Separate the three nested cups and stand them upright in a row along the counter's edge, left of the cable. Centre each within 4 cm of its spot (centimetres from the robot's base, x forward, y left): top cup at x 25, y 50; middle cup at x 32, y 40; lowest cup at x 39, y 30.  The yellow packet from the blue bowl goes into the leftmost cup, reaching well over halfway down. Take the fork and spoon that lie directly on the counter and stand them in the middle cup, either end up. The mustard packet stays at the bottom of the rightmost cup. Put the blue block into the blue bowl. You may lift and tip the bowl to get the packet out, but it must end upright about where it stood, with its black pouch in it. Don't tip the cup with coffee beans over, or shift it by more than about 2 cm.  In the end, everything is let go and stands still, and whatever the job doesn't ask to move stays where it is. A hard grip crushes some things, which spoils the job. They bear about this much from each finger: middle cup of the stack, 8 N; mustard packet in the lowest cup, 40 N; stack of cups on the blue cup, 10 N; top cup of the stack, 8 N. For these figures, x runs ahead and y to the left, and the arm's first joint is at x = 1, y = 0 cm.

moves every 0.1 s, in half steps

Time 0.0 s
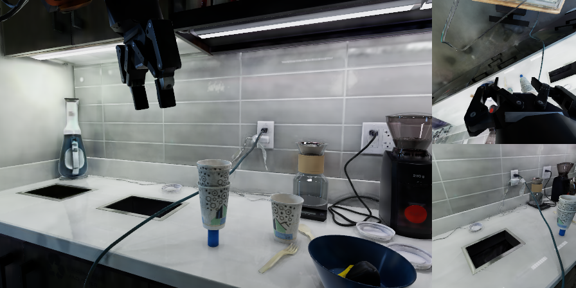C505 R479497343515598512438500578084e363439280

R509508525499504504460
R519516549496508507460
R531526583495518514460
R545530608493524518464
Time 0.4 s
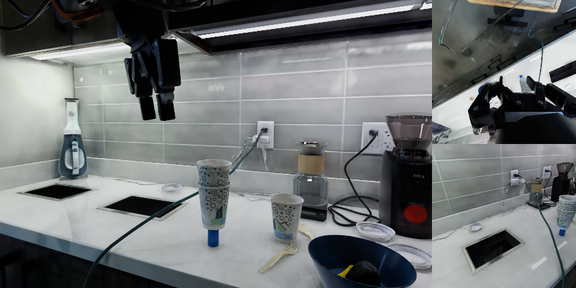C505 R479501348511599510441499581059e368436283

R555532624490530524473
R563534631489534528482
R563532631488538533490
R560530628486540534500
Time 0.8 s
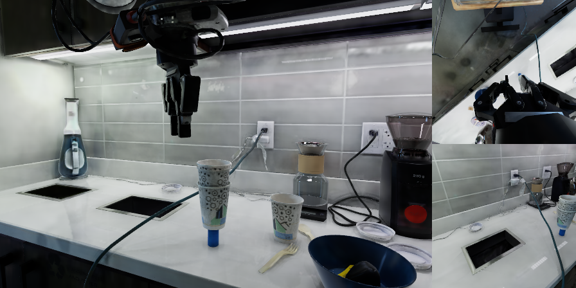C505 R486507365501600504455496589037e386430296

R557528625485540536500
R555526624485540536500
R554524625485538536500
R554526628486538534500
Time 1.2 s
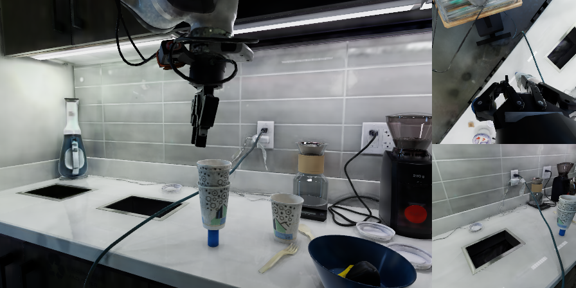C505 R492513382485599499473497596037e407430311

R553524624489534531500
R550522615490530527500
R542516600492522523500
R537508586493518518500
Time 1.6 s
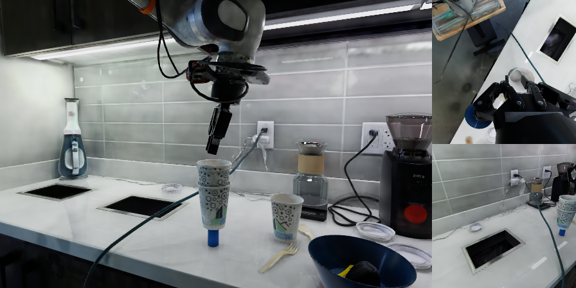C505 R498519397474596498486499599037e423437324

R525498560495512511500
R516490538497508509500
R507484521497506506500
R500482511499504504500
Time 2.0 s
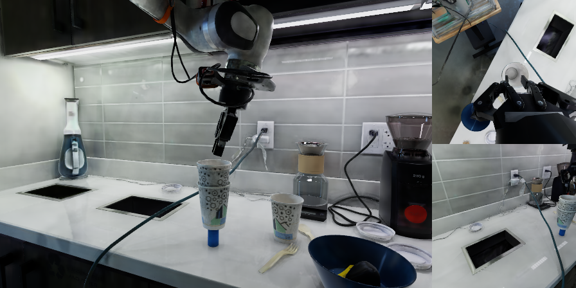C505 R501520402471596497489500599037e430441329

R499482507
R496484507
R497490506
R500496506
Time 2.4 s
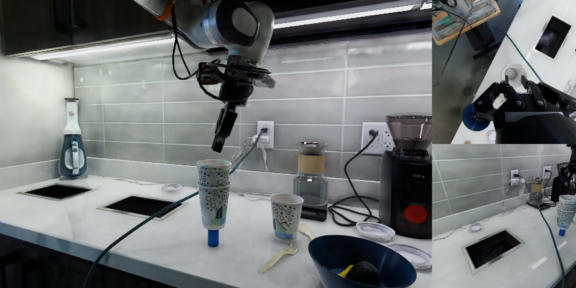C505 R501518403470595497490500600037e430442329

hold
hold
hold
hold
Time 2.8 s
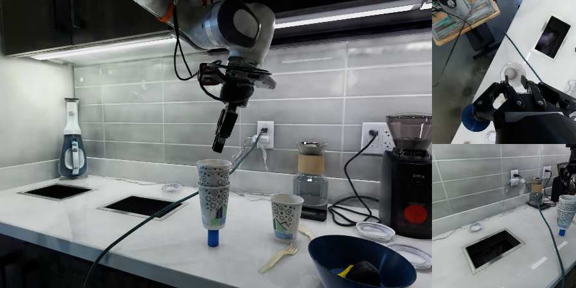C505 R501518403469595497491500600037e431442330

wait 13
R496504499
R494510500
R494512500
R494518500
R494524500
R494524500
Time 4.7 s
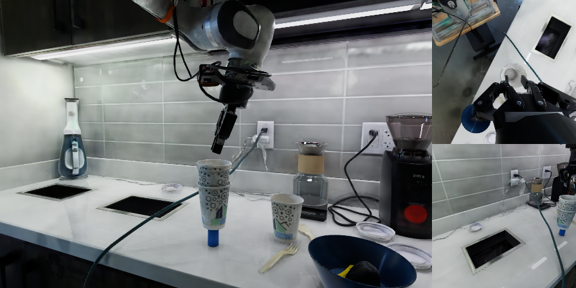C505 R500519403468595496490501600037e431442330

R496526501
R497528506
R500526506
R502526507
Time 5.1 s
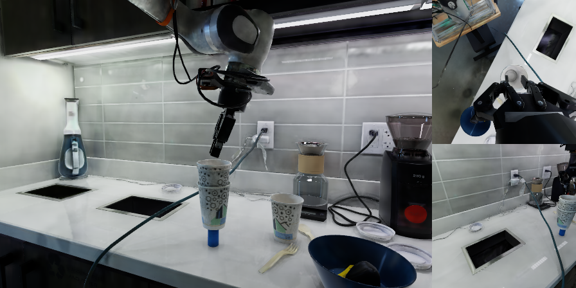C505 R499521403468595496490501600037e431442330

R502528507
R502526507
R500528506
R500530506
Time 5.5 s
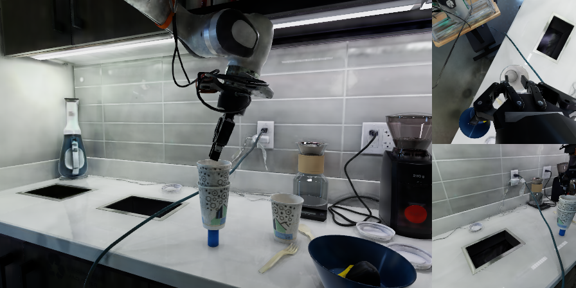C505 R499523403468594496490501600037e431442330

R500528506
R500528506
R500528506
R500526506
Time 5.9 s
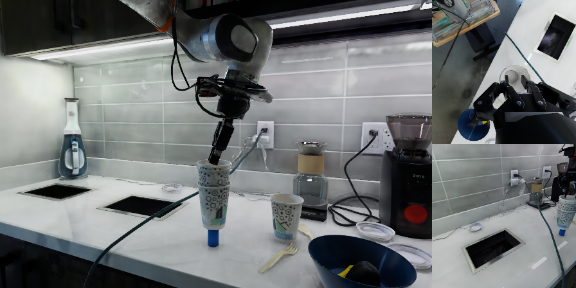C505 R499526403467594496491501600037e431442330

R500528506504500496514
R500528506504500496514
R501524504501500496511
R500524503
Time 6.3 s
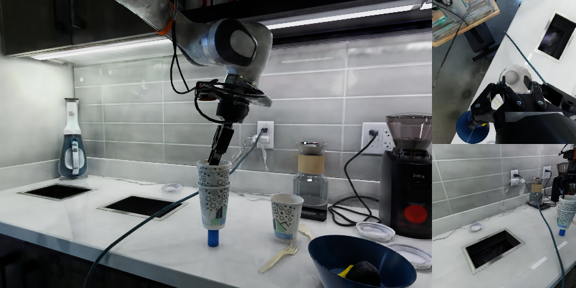C505 R498528403467594496491501600051e431442330

R501526504
R501524504
R501528504
R501530504503500494500
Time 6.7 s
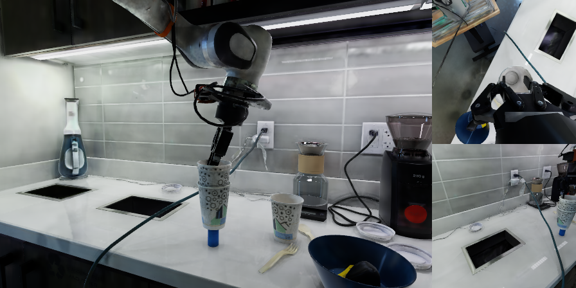C505 R498530403467594496491501600050e431442330

R503526506503500494500
R501526504
R501528504
R501524504
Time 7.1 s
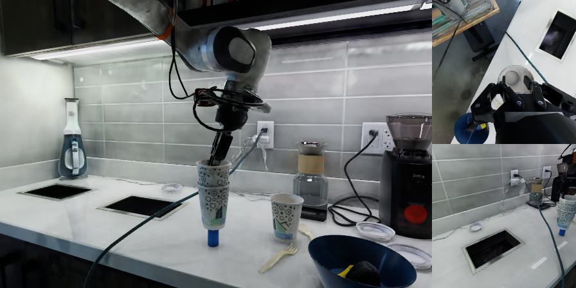C505 R498532403467594496491501600050e431442330

R500526503
R500528503
R500528503
R499532501
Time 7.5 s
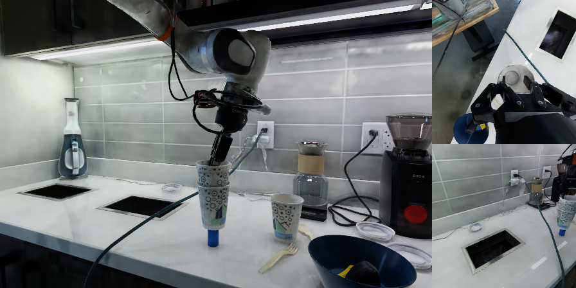C505 R498533403468595497492501600050e431442330

R500500500500500500500
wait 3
R500492500
R500484500
R501472499
R503460500
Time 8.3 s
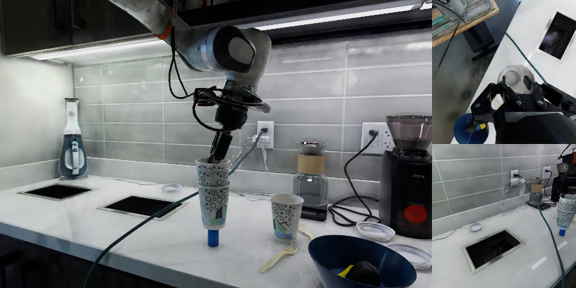C505 R497531404467594497491500600050e431442330

R503444500
R503432500
R503418500
R503410500
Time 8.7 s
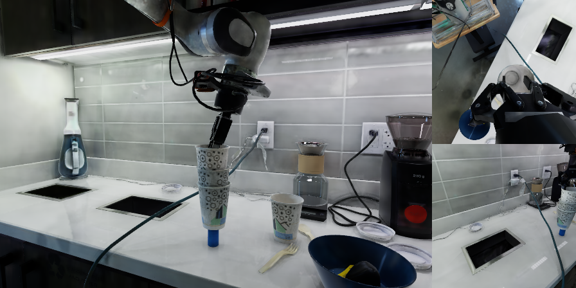C505 R497520403467594497491500600050e430441329

R504410501
R506412503
R506422503
R507430504
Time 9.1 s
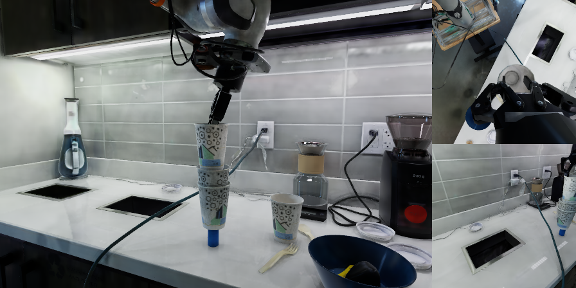C505 R497507403467594497491500600050e429441328

R507456504
R509478506
R509496506
R509506506
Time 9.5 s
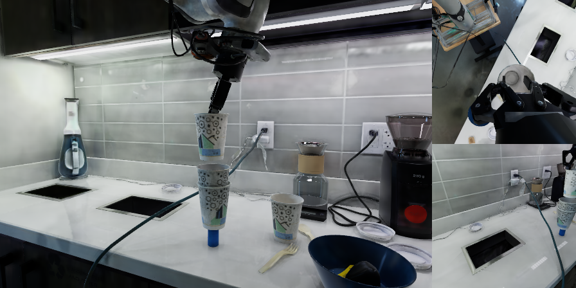C505 R497502403468595497491500600050e429441328

R509508506
R509508506
R509506506
R509504506
R506502506
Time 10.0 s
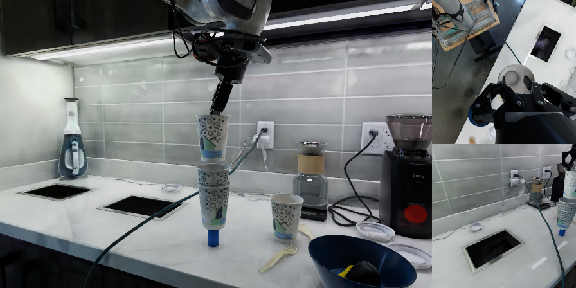C505 R498503403467595497492500600050e430441329

R501500504
hold
hold
hold
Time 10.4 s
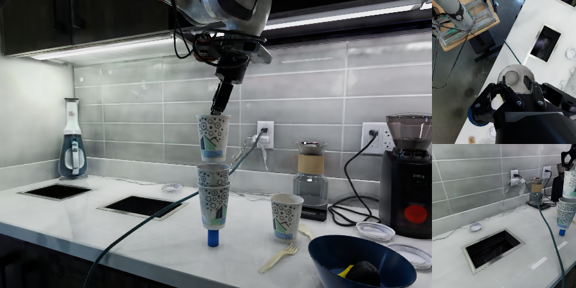C505 R498503404468595497492501600050e430442330

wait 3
R479498505
R459496510
R431494519
R408492522
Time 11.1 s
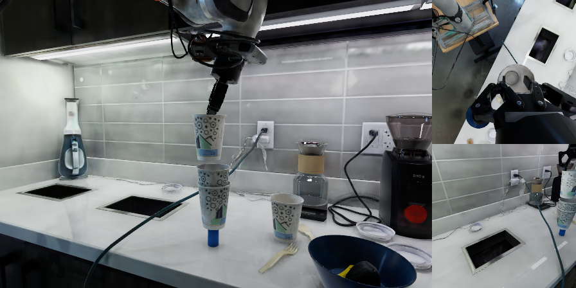C505 R493502407467594497491501600050e428441330

R383496523
R367498524
R350512530
R339524533503502494500
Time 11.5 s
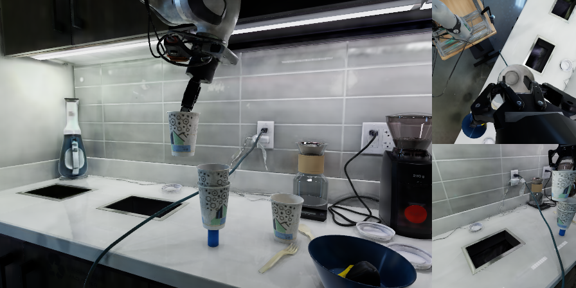C505 R475501414465594495491501600050e421437328

R329540535503502494500
R324552535503502494500
R322560534503502494500
R324562532501502493500
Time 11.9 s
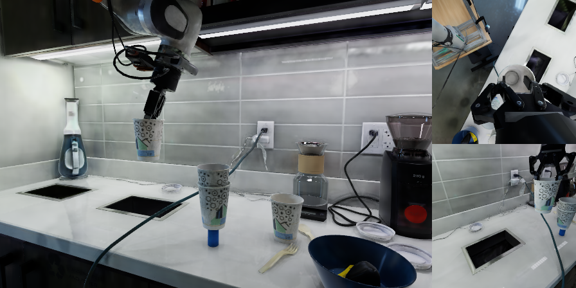C505 R448506423464593495490502599050e411433325

R326564529503504491500
R328562531503504491500
R331562531504504493500
R334560531504504493500
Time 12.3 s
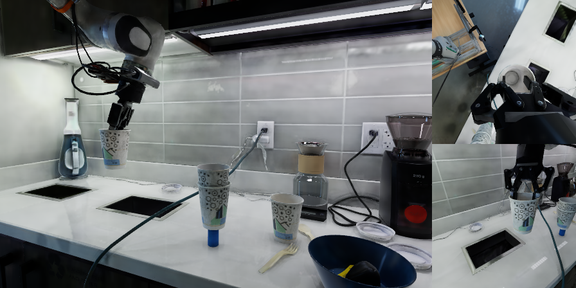C505 R421514431465593495490502600050e404432323

R338560532504502493500
R339560533504502493500
R353564533504502493500
R365568533503504494500
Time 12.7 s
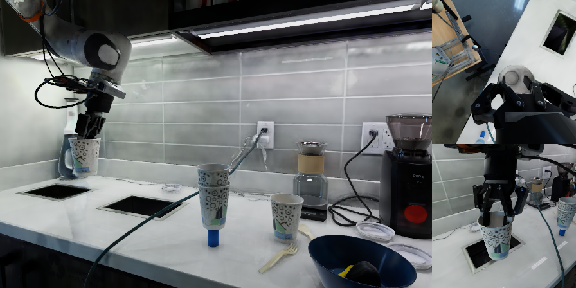C505 R395521437466594495490502600050e400432325

R391580528
R411588525
R439596519
R458598515
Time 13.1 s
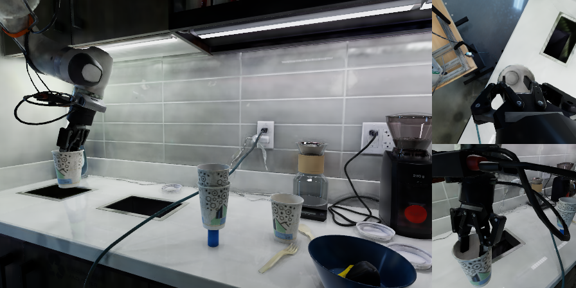C505 R381532441466594495492502600050e400433329

R476592507
R486588503504500496500
R496578499506498494500
R499570496504498493500
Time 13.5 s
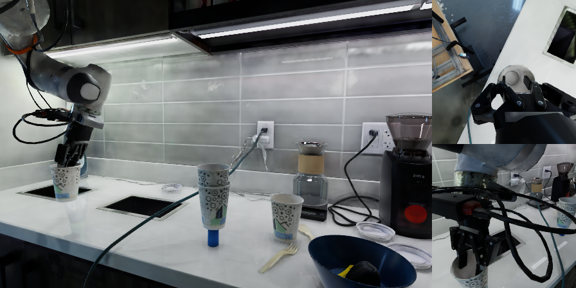C505 R378543443465593495493502600050e402435334

R501562493504496493500
R503556494504496493500
R503550494506496491500
R504548493507496493500
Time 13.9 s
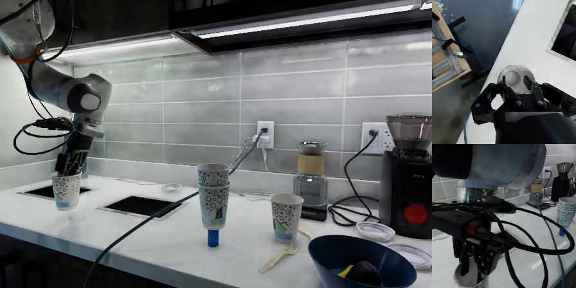C505 R378550443465593495494503600050e403437337

R503544491507496493500
R504540490504494493500
R503536491504494493500
R504532493506494494500
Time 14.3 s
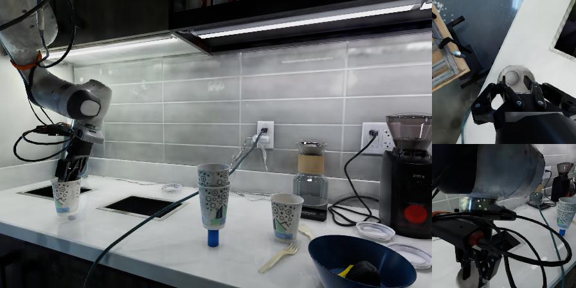C505 R378554443465593495494503600050e403438339

R504530493507494493500
R504528493507494493500
R504526490507492493500
R504524490507492493500
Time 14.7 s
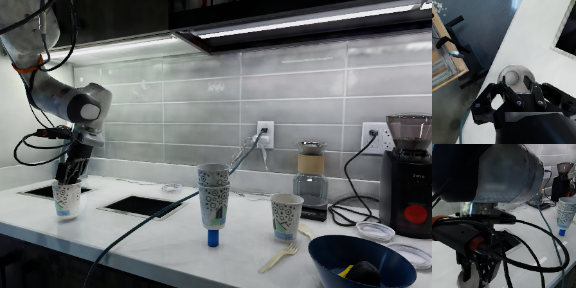C505 R378556443465593496495503600050e404438340

R504522490506492491500
R504518490507492493500
R504514490506492494486
R504514490506494494486
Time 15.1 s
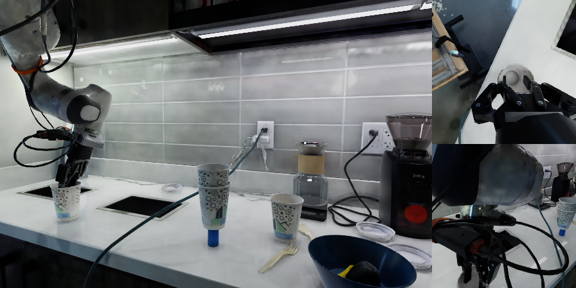C505 R378557443465594495494503600043e404439341

R504512490506494494489
R504512490506494494500
R504510490506494494500
R500500500500500500500
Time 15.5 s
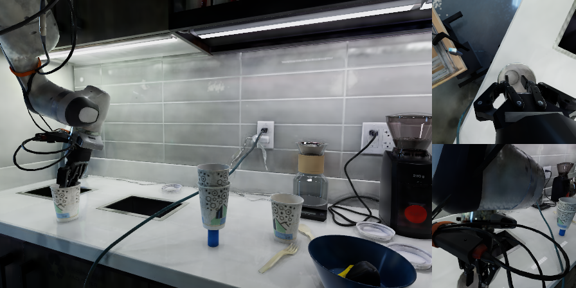C505 R378559443466594496493501600036e404438340

R500500500500500500500
R501496501
R501496501
R503470503
R504444501
R510404501
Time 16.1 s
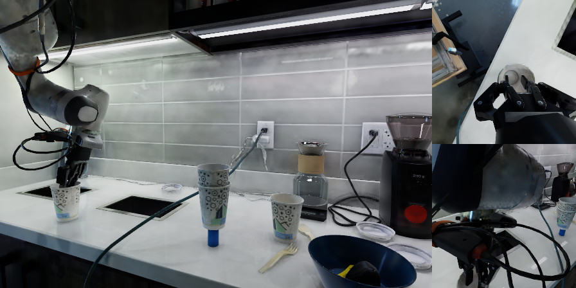C505 R378557443467594497493500600036e403438339

R514372497
R548356482
R579352471
R621378453
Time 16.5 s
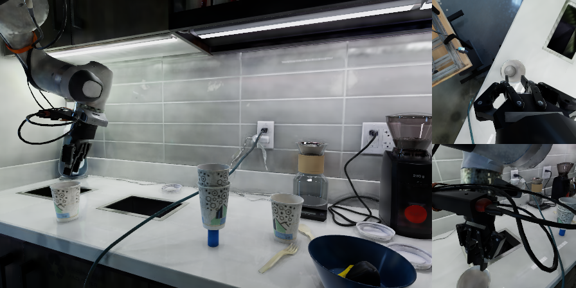C505 R386539442469595498492500600036e401434331

R651406443497500503500
R667432437
R672446435497500506500
R670452434497498506500
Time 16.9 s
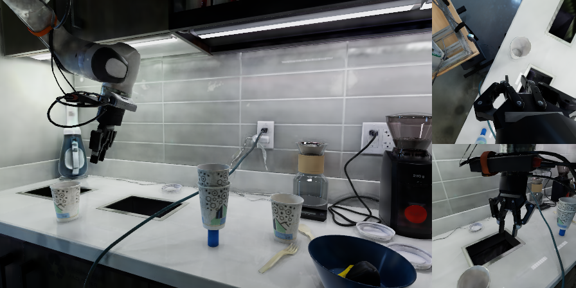C505 R413530434470595498493500600036e402432324

R670452437
R670450437
R672450438
R673450440
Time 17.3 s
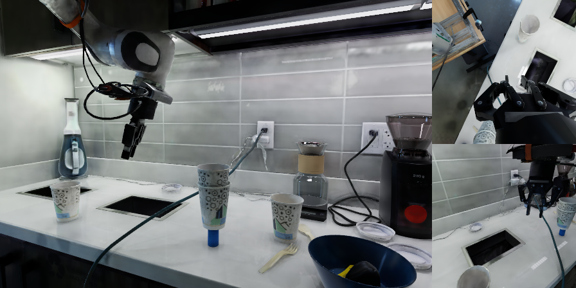C505 R440525424470595498493500600036e406432322

R675452444497496503500
R676462448
R679470451
R678482455497498506500
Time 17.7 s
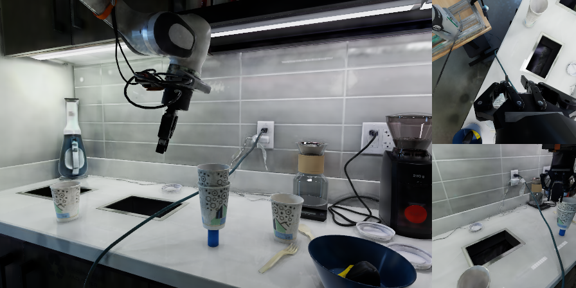C505 R467520414471596499493499600036e413433322

R676490457497498506500
R659498462497496506500
R644504467496496504500
R621504476496496504500
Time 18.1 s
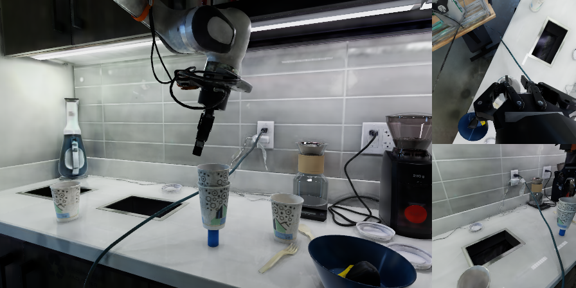C505 R491521406471596499492498600036e423437326

R603504480496496504500
R568498491496498504500
R540494497497498506500
R517490500496498504500
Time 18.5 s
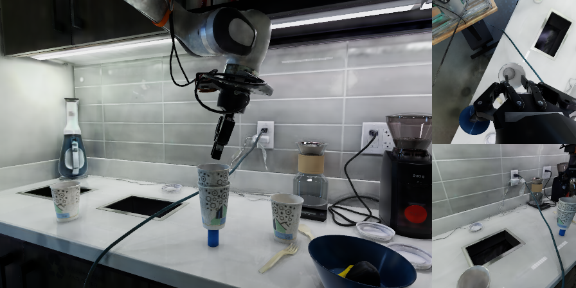C505 R500522405471596499492498600036e429441329

R508488500496498504500
R504488499496498504500
R504490499496498504500
R506492500
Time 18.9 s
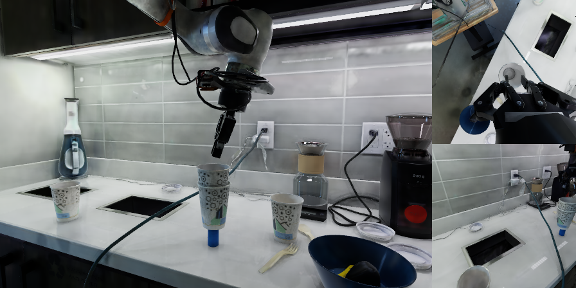C505 R501521404470595498492499600036e430442330

R506496500
R506500500
hold
hold
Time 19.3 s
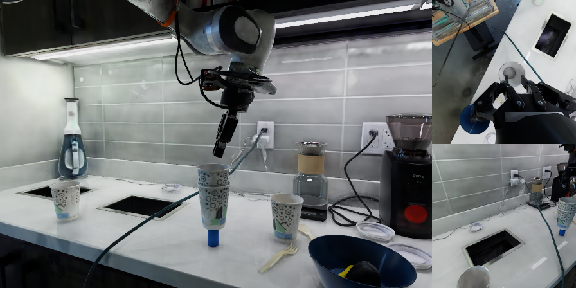C505 R502521405469595497491500600036e432443330

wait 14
R494504497
R491510497
R490514496
R490518496
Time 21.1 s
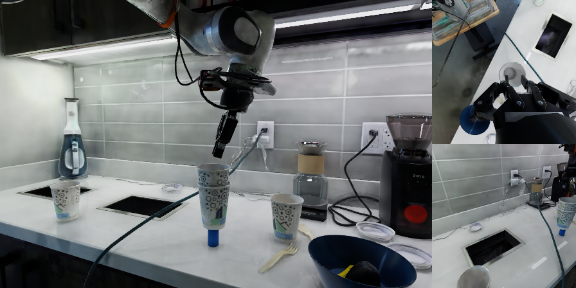C505 R501522404468595497491501600036e432443331

R490520496
R493520499
R493520502
R494522503
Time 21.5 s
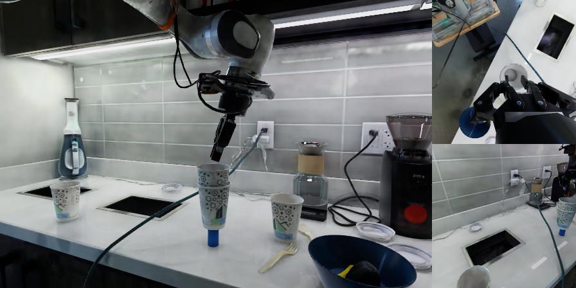C505 R500524403468594496491501600036e431443330

R494522503
R494522503
R496524501
R497522503
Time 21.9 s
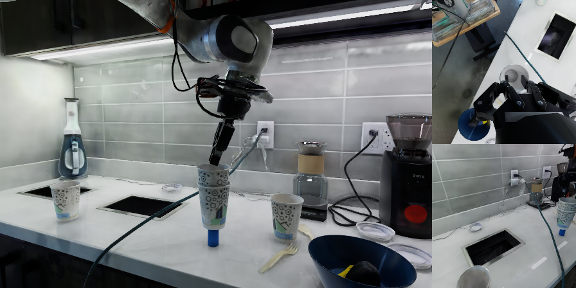C505 R499526403468594496491501600036e431442330

R497522503
R496524504
R497522506
R497522506504500496514
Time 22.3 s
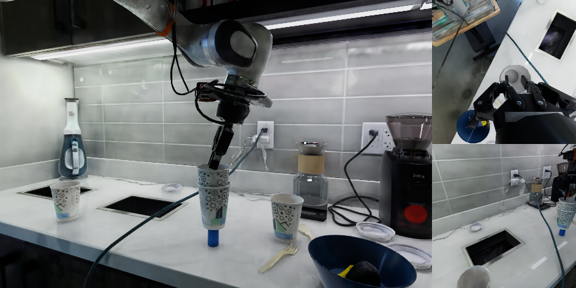C505 R499529403468595496491501600038e431442330

R499522504504500496514
R499518504504500496511
R497520503
R497520503
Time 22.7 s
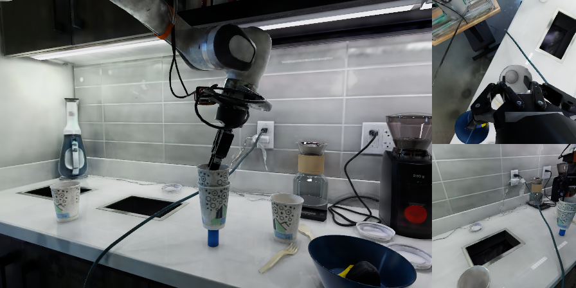C505 R498531403468595496490501600050e431442330

R497518503
R496518504
R497520506
R497518506
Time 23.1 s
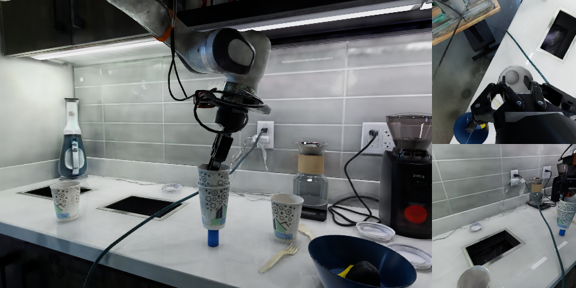C505 R498533403468595496490501600050e430442330

R497520506
R499522504
R499518504
R499520504
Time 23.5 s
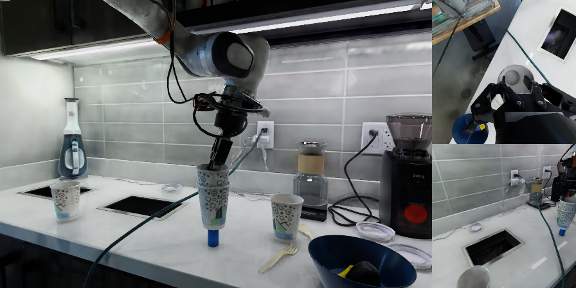C505 R498535403468595496490501600050e430442330

R497522506
R497520506
R496524504
R496528504
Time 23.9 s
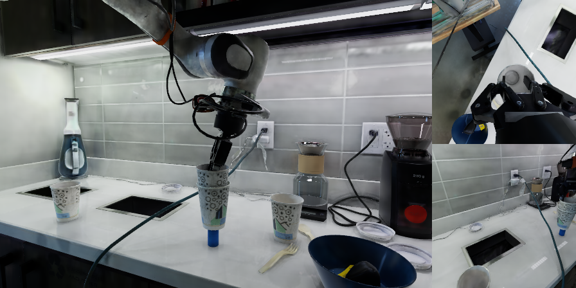C505 R497535403469595496490501599050e430442330

R497528503
R500500500500500500500
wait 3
R500492500
R500484500
